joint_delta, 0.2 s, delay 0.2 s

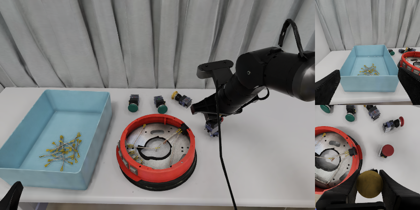R joints 19 100 -75 -2 45 4, 400 -164 168, 42 11 -90, 26 -97 0, 34. L joints -3 0 2 7 13 -8, 185 285 195, 99 -3 -13, -3 -100 -1, 101. Camera -2 -16 552, 75 0 -66, -1 -100 -1

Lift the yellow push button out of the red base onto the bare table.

R412493630520379450490
